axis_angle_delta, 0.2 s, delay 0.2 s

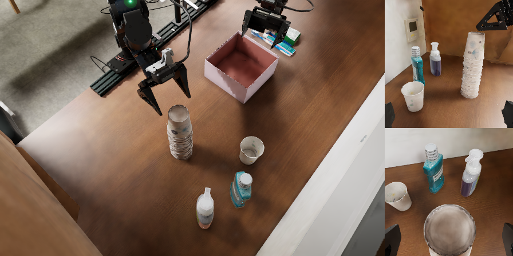R 382 -406 274, 81 -19 -55, -22 -98 2, 82. L 408 -68 250, 25 -97 -2, -97 -25 2, 91. Camera 665 -661 871, -30 35 -89, 76 65 0

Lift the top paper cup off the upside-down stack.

right position: 1.2 -0.3 -2.8; rotation: 0.51 0.79 -0.35 2.8; gripper: 8.1
left position: 0.0 0.0 0.0; rotation: 0.98 -0.20 0.00 0.1; gripper: 9.2
